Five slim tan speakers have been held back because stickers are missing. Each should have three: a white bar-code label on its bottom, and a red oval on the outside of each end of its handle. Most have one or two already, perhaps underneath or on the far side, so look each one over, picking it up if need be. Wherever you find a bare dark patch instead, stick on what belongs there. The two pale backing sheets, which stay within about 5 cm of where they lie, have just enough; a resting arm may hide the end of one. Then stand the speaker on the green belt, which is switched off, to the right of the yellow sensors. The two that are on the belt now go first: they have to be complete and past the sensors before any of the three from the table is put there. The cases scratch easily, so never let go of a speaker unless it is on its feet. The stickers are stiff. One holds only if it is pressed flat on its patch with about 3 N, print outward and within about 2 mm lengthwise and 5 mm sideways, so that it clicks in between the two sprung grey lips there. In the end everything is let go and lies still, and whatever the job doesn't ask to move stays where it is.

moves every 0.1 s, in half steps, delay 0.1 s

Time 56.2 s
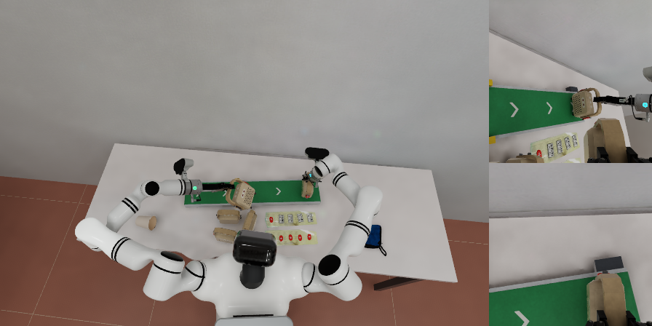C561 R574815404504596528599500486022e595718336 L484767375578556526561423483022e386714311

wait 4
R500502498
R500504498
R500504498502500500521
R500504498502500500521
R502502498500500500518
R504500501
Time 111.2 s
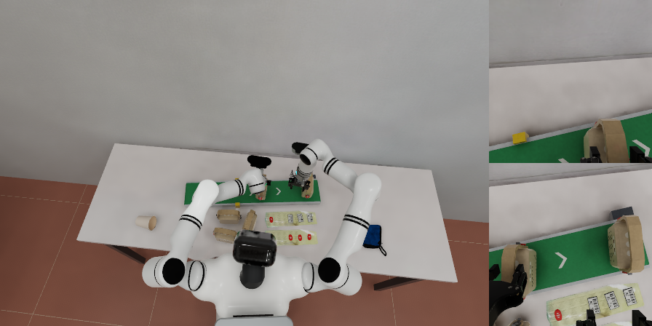C561 R553790384502600506598500479045e588696339 L517814404511588545598498480039e464718344

hold
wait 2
L499486492
L496474486
L485454480500506502505
L476442471501510504505
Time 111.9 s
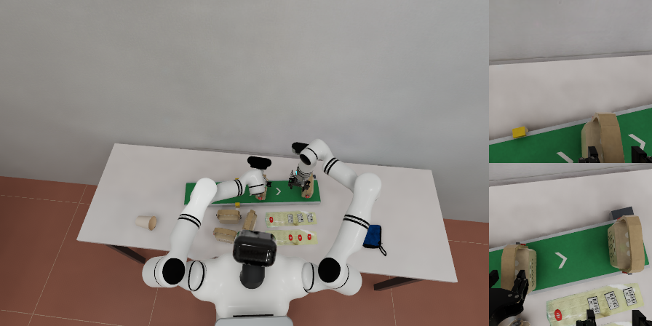C561 R553790384502600506598500479045e588696339 L517811400511589544598498479042e461716345

L477450481500508502500
L463472481499518504500
L451490469493530507500
R498500500 L438498465493532507500
L441498468495530505500
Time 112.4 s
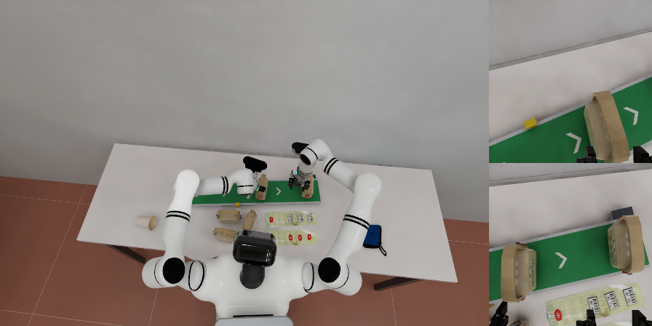C561 R553790384502600506598500479045e588696339 L509804391515591539592502460046e448708348

R492500501 L440500466493532505500
R486502502 L440500466493532505500
R474504504 L438500465494532503500e421498487
R470506504 L440502464494532503500e421500483
R460506506 L438504465494532501500
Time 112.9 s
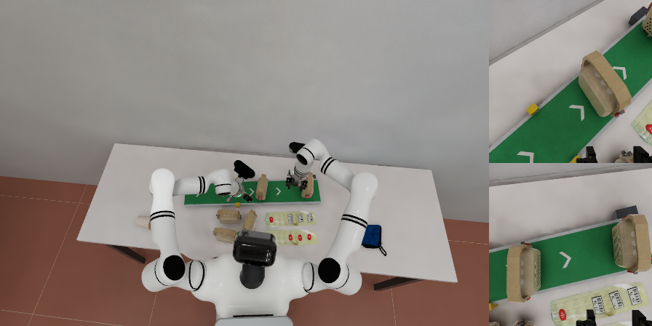C561 R550791384501600506598500479045e585697341 L496805381522594527573503432046e430705347

R454508505 L442502464496532501500
R448510506 L442500464496532501500
R446510506 L442500462496532501500
R444510506 L442502462496530499500
R442510504 L442502462495532497500
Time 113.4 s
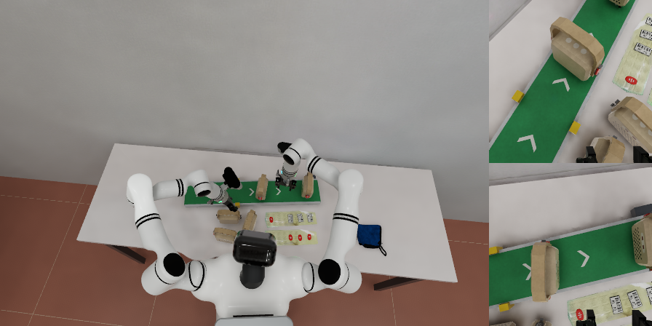C561 R538793386501600506598500478045e576699344 L482806371528595516546501411046e414704341

R444512504 L442502462497532496500
R444510506 L442502462497530496500
R446510506 L442502460497532496500
R444510504500496500500 L440502460497532496500
R452510503 L442504462497528496500
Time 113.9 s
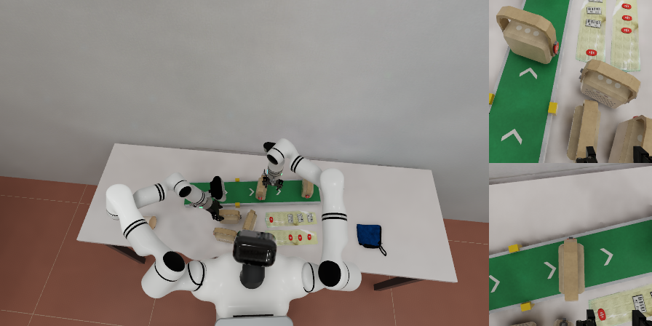C561 R525795387501600506598500479045e564702347 L469807360534594504513499401046e401705332

R460508502 L449504467497524496500
R472506500 L462502475497518496500
R478502499 L469502480497514496500
R484502500 L473500482500512498500
R486502502 L475500483500510498500
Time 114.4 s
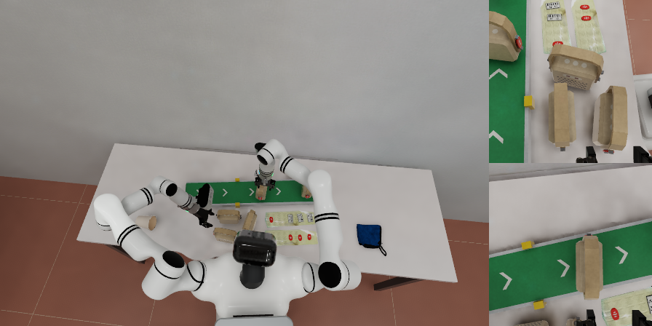C561 R518797388502600506598500480045e556704347 L459808353538593495492498400046e394706325

R490502499 L484498488500510498500
R490500499 L485500492500506498500
R492500499 L489498496500504498500
R492500501 L487500494500504500500
R492500501 L489498494500506498500
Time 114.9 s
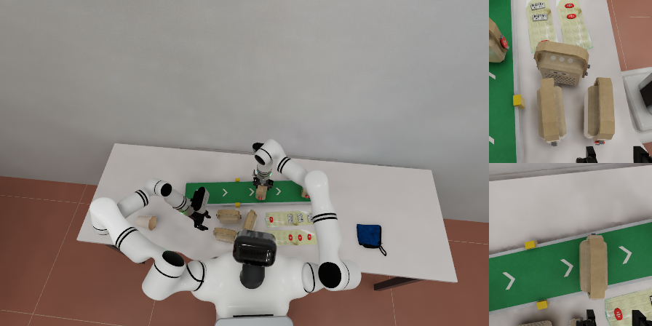C561 R516797388502600506598500480045e554705347 L455808351539592492484498401046e392707322

R490500499 L487498492500508498500
R492500499 L489500496
R494500499 L496498499
hold
hold
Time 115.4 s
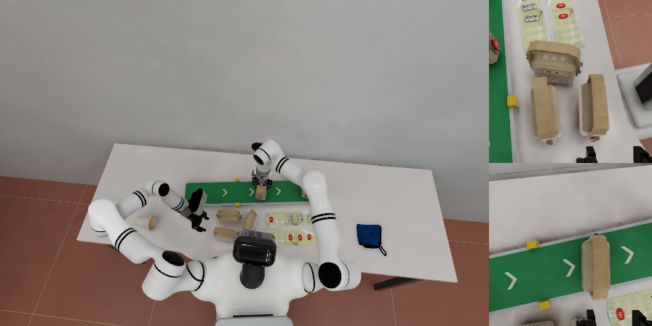C561 R515797388502600506598500480045e552706347 L453808349539592491480498402046e391708321

hold
R499506506504500499500 L510504499499500496500
R502512514508500499500 L521510495499500494500
R504526528516498496500 L545524489496500486500
R508536539520500495500 L560532485495500480500
R504530528514498498500 L549524487496498484500
R503530524512498498500 L547524487496498486500
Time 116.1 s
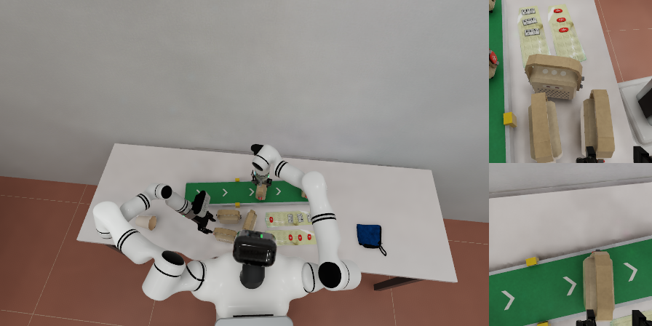C561 R515803395504598518598500480045e553708347 L462813347548587489480498402046e393715321

R504532528514500496500 L545526491498500486500
R503532524512500496500 L547526489496500486500
R501526518508498499500 L537520491496498488500
R504524514 L529518494499500492500
R503522510 L521518495
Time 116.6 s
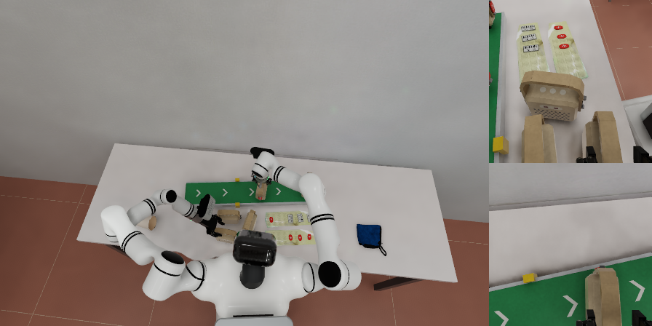C561 R516809400505596526598500480045e552711347 L470818346556582488481498402046e395723321

R503518506 L516516496
R501516506 L514514496
R503512504e502520500 L510510499
R503510504e504520499 L508508499
R504514501 L508510501
